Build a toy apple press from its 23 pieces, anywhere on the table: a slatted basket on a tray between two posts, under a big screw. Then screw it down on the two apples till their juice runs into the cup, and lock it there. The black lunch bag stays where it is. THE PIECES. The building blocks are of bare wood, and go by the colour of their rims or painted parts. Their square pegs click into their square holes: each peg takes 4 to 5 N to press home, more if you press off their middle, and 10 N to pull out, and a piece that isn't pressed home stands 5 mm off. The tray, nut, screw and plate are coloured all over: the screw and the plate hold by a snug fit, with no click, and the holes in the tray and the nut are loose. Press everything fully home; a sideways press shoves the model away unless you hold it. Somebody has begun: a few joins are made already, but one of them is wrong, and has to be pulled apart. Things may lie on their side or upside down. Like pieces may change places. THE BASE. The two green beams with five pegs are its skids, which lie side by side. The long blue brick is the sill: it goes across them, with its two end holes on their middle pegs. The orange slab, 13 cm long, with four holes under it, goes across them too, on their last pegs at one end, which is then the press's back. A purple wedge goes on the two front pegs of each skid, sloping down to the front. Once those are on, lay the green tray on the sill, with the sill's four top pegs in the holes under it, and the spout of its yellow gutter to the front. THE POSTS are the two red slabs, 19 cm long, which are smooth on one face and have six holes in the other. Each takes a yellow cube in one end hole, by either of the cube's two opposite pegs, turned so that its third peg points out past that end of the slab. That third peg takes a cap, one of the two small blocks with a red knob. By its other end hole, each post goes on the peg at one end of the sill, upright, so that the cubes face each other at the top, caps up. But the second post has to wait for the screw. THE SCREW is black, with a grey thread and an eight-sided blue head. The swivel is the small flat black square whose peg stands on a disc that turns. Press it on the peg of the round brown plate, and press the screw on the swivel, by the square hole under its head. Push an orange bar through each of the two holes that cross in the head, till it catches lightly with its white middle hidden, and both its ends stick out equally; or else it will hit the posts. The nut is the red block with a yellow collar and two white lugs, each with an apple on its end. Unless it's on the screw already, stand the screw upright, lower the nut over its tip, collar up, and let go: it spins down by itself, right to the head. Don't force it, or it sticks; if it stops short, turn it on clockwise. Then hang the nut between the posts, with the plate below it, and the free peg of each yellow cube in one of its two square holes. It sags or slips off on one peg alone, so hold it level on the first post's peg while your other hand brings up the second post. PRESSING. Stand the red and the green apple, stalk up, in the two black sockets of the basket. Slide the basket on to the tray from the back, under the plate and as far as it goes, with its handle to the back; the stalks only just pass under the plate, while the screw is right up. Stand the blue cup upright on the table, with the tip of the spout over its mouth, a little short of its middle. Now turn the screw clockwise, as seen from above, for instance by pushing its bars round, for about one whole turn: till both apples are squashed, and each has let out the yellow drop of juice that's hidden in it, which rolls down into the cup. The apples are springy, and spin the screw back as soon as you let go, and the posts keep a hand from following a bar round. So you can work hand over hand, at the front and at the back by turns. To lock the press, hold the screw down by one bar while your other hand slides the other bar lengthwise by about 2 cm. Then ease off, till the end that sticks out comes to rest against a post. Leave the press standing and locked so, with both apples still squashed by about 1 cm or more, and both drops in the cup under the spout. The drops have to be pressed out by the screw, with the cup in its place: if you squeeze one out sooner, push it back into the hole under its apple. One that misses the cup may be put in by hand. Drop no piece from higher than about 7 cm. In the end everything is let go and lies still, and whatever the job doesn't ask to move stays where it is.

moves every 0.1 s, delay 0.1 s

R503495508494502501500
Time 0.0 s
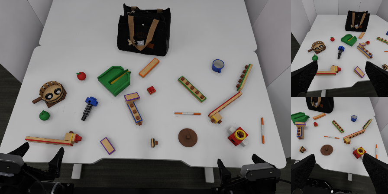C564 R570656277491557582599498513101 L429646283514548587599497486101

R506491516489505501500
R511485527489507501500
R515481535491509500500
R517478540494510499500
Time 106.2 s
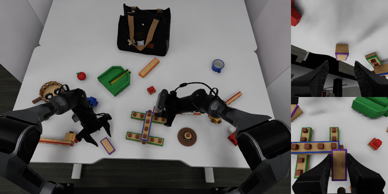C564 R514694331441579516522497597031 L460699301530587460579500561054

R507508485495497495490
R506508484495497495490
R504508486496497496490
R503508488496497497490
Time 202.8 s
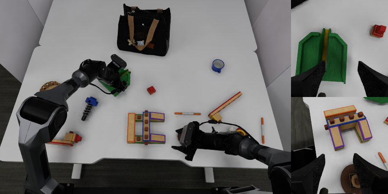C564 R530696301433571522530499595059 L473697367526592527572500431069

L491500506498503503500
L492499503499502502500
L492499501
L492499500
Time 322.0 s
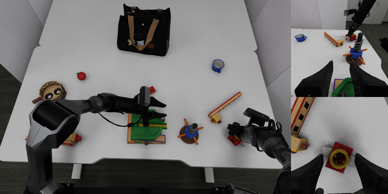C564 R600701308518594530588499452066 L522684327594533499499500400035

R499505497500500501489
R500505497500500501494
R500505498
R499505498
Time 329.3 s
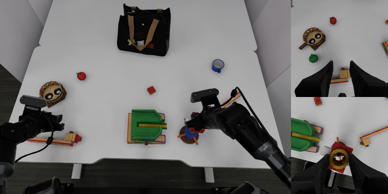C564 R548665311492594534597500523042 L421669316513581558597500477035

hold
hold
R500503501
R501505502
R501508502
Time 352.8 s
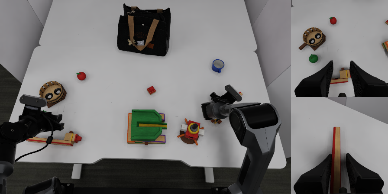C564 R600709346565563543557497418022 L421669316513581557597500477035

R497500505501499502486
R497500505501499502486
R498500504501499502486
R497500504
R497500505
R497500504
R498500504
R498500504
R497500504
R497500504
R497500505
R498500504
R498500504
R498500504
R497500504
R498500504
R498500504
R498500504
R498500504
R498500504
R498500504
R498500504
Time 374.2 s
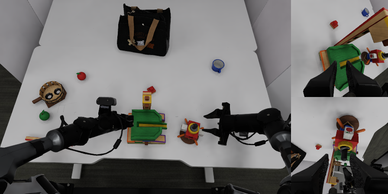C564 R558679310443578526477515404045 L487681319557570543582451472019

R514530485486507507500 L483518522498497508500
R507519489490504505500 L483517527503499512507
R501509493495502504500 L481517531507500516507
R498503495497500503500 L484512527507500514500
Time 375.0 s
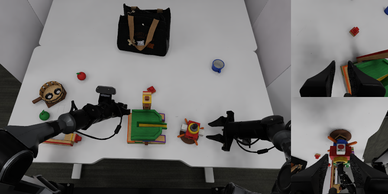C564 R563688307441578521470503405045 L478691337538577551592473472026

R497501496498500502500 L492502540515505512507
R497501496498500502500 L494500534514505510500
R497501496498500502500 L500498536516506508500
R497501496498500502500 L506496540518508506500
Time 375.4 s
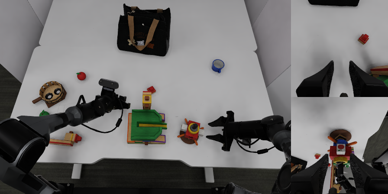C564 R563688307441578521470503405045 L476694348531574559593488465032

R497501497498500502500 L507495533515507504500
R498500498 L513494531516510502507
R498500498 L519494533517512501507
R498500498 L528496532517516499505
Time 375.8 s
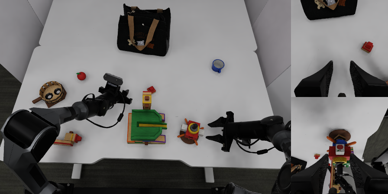C564 R562688306440578520470502405045 L479695358534567567590499456037

R499500498 L534497527516520498500
R499500498 L537501517513522496500
R499500498 L539504509511523495500
L537506501507523494500
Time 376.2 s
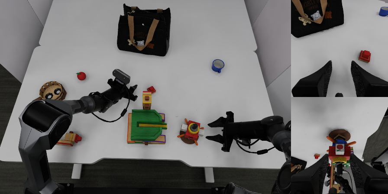C564 R562688306440578520470502405045 L489697366549556567579505438040

L532506496504520494500
L527505493503518495500
L522504492502515496500
L517502492501512496500
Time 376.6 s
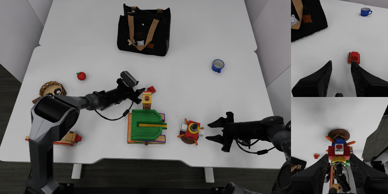C564 R562688306440577520470501405045 L498701365564552557564504423040

L513501492500509497500
L511500493500508497500
L510499494500507497500
L510499494500507497500
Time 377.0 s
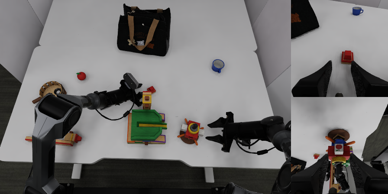C564 R562688306439577519470501405045 L501704363570551550557502418040

L510500494500507497500
L509499494500506497500
L507497496500505498500
L505496497501503498500
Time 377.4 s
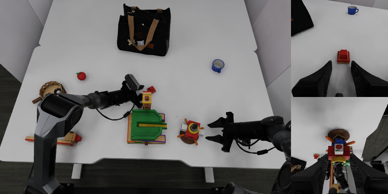C564 R562688306439577519470501405045 L503705361573551546553501415040

L504495498501502498500
L503495499
L503495499
L503495499
L503495499
L503495499
L503495499
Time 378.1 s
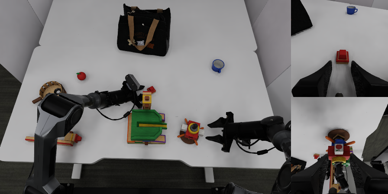C564 R562688306439577519470501405045 L503705361573551545552500415040

L503496499
L502497499
L501498499
hold
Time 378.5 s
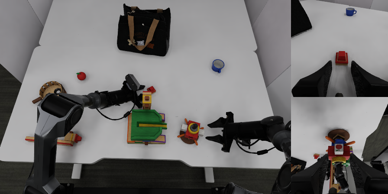C564 R562688306439577519470501405045 L504705361575550545551500414040

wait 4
L506502503
L511505507
L512507509
L510508504
L508509502
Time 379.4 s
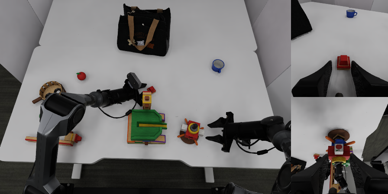C564 R562688306439577519470500405045 L506705363575548545551501414040

L507508502
L508508503
L508508503
L508509503
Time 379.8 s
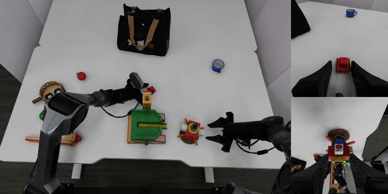C564 R562688306439577519470500405045 L508706364576548545551501414040

L508509503
L506508502
L504506500
L502504499
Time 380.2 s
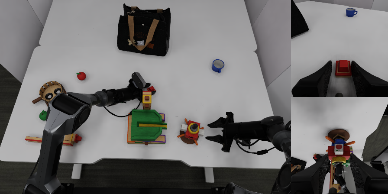C564 R562688306439577519470500405045 L510708365576548544550501414040

L501504499
L501504500
L501504500499499501460
L501504500499499501460
L501504499499499501470
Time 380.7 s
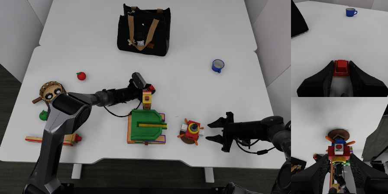C564 R562688306439577519470500405045 L511708365576548544550501414031

L501504499499499501470
L501504499499499501470
L501504499
L501504499
L501504499
L500504499
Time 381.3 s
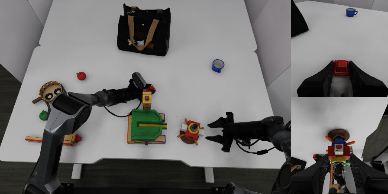C564 R562688306439577519470500405045 L511708365575548545551500414031

L500504499
L500503499
L500503499
L500504499
L500503499
L499503499
L499503499
L499503499
L500503499
L500503499
L499503499
L499503499
L499503499
L499503499
L499503499
L500503499
L500503499
L499503499
L500503499
L500503499
L500503499
L498489501
L496475502500499502490
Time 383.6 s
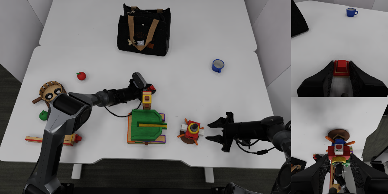C564 R562688306439577519470500405045 L511708366575548545551500414031

L485468512504493505490
L476463522509489508490
L468465525510487510490
L463470524508486511490
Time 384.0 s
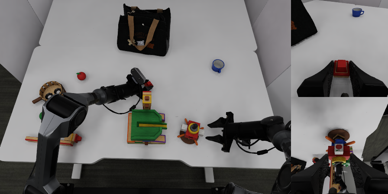C564 R562688306439577519470500405045 L506702370568552552557508418031

L468476518506488508490
L464477514504488509490
L459477512503488511490
L463478510502489510490
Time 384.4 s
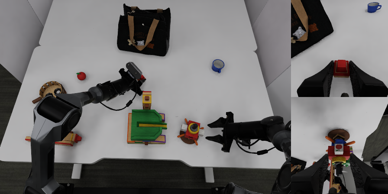C564 R562688306439577519470500405045 L497696375553557563565520427031

L461479503499490511490
L458480496496490511490
L463482493496492510490
L467481484493495509490
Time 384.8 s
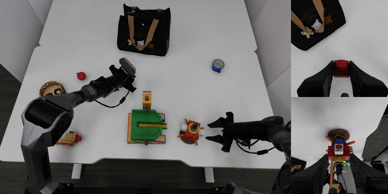C564 R562688306439577519470500405045 L485692375538566565568528433031

L470480475490498508490
L475482475489499506490
L486481470488504501490
L492481465488506498490
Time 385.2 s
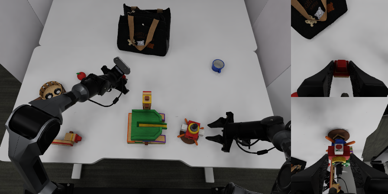C564 R562688306439577519470500405045 L477688368529577557567526431031

L496481467490507498490
L502479466491509495490
L507477466492511494490
L508478469493510493490
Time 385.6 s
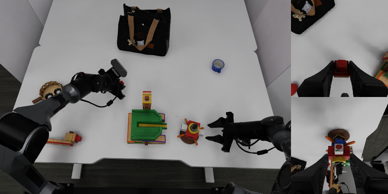C564 R562688306439577519470500405045 L477684356536583543560515422031

L512473467494512491490
L515469464495514488490
L519463462497517486490
L521460462499517485490
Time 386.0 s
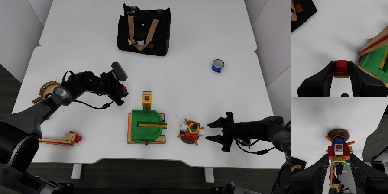C564 R562688306439577519470500405045 L482676344550582528548501412031

L520458464501517484490
L520457466502517483490
L518455468503517482490
L518454468504516482490
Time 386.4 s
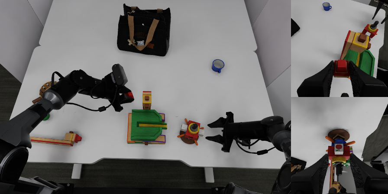C564 R562688306439577519470500405045 L489664333568572515529493404031

L517454470506515482490
L516453473508514481490
L520461489508513485490
L523470503507510488490
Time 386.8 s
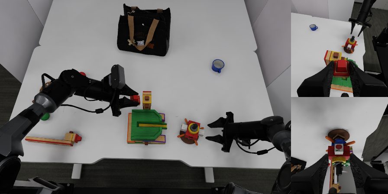C564 R562688306439577519470500405045 L496651323582557505510494401031

L521478512506507492490
L518491513504505495490
L514500511503503497490
L511503510502502498490
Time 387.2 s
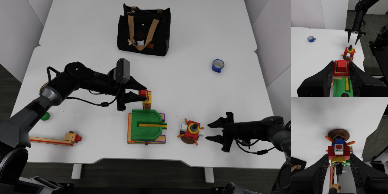C564 R562688306439577519470500405045 L502646326587550500501498400031

L508501508
L504501506
L502502505
L501503504502499498490
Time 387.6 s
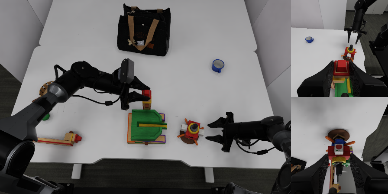C564 R562688306439577519470500405045 L505649327587550498498499400031

L500505504
L500508504
L499508504
L499505504
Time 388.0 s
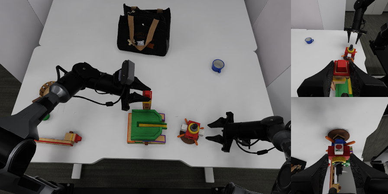C564 R562688306439577519470500405045 L505650327587549497497500400031

L499502504
L499500504
L499499504
L499500504
L499500504
L499499504
L499499504
L499499504
L499499503
L499499504
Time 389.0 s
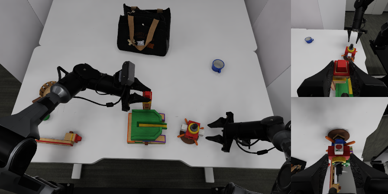C564 R562688306439577519470500405045 L505651327587549497497500400031

L499499503
L498500502
L498500502
L499499502
L499499503
L499499503
L499499502
L499499502
L499499503
L499499502
L499499502
L499499502
L499499502
L499499502
L499499502
L499499501
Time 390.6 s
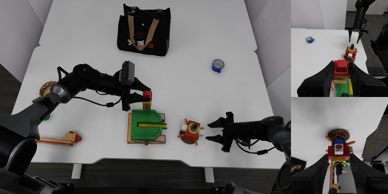C564 R562688306439577519470500405045 L505652328588548499499500400031

L499499501
L499499501
L499500501
L499502501
L500503501
L499503501
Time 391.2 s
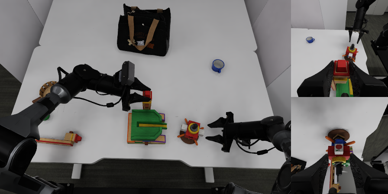C564 R562688306439577519470500405045 L505652328588548499499500400031

L499502501
hold
hold
hold
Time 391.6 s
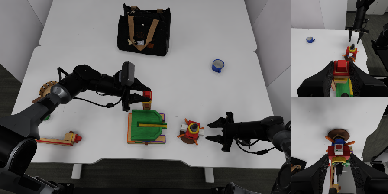C564 R562688306439577519470500405045 L505652328588548499499500400031

hold
L499502501
L498504502
L498505501
L499506501
L499506501500500501490
L499507501
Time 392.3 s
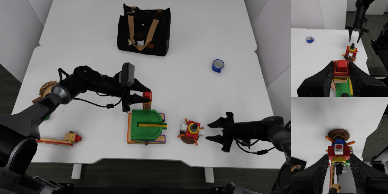C564 R562688306439577519470500405045 L505653328588548499498500400031

L498508501
L498509500
L499505500
L499504500
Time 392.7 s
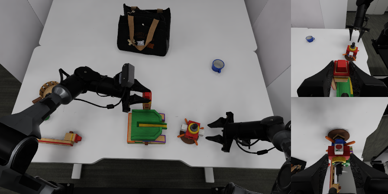C564 R562688306439577519470500405045 L505655328588548499499500400031

L499504500
L499504500
L499504500
L499504500
L499504500
L499503500
L499503500
L499503500
L499503500
L499503500
L499503500
L500503499
L500503499
L499503500
L499502500
L500502500
L500502499
L500502499
L499502500
L499502500
L500502499
L500502499
L500502499
L499506499499500502490
L499510499
L498514499499500503490
L497518499499500504490
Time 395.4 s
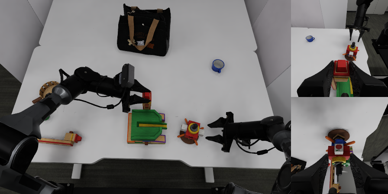C564 R562688306439577519470500405045 L505655328588548499499500400031

L496520499499500505490
L495522499498500506490
L495521498498501506490
L496520498498500505490
L496520498498501505490
L495520498498501505490
L497514499498500504490
L499508499499500502490
L501501499499500500490
L502495500500500498490
L502496500
L501497500
L501497500
L501497500
L501498500
L501498500
L501498500
L501498500
L501498500
L501498501
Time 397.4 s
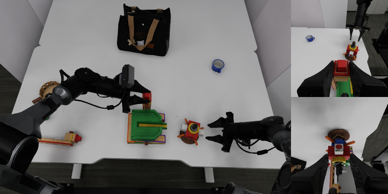C564 R562688306439577519470500405045 L505656328588548500499501400031

L501498500
L501498500
L501498500
L501498500
L501498500
L501498500
L501498500
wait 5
L500499501500500500514
L500499501500500500508
L488492500500500500505
L475484499
L463486496501501504500
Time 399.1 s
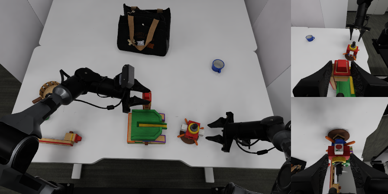C564 R562688306439577519470500405045 L504656329588548500500500400038

L457491491501502508500
L456504486501502514500
L457514482500503518500
L465515483500503517500
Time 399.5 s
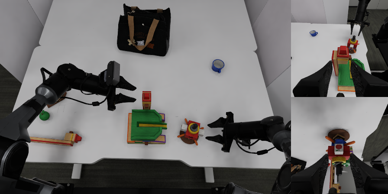C564 R562688306439577519470500405045 L491654329583555502501501400038

L465517484500502517500
L462518484500502519500
L466516485500502517500
L464517485500502518500
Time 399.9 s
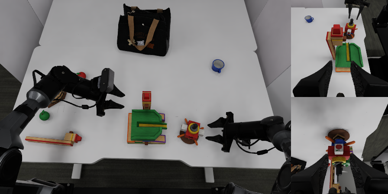C564 R562688306439577519470500405045 L481660325572570501499502400038

L461518484499501519500
L465516486499501516500
L463517485500501517500
L461518485500501519500
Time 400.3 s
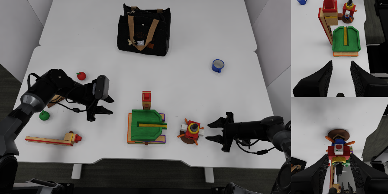C564 R562688306439577519470500405045 L470666322558581501497503400038

L464515487500501517500
L462516488500501518500
L459518487501501519500
L464515489501500517500
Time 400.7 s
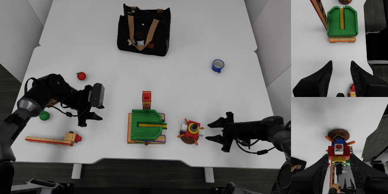C564 R562688306439577519470500405045 L460671318543590499495502400038

L462516490502500518500
L459516490502500520500
L463514491502500518500
L461515491502500518500
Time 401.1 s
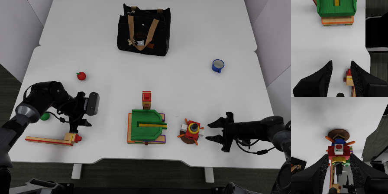C564 R562688306439577519470500405045 L449677314525597499494501400038

L459516490502500519500
L464514491502501517500
L462514491502501518500
L460515491502501520500
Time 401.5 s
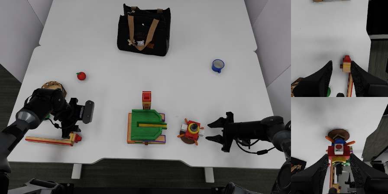C564 R562688306439577519470500405045 L438683311507600500493500400038

L464512492502501518500
L462513492502502518500
L461514491503502519500
L465512492502502517500
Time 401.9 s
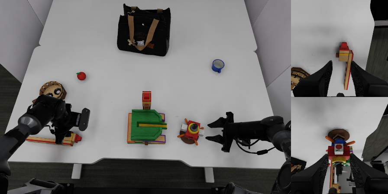C564 R562688306439577519470500405045 L427689308488599500493499400038

L463511492502502518500
L464511493502502518500
L466512493502502517500
L476508496501502512500
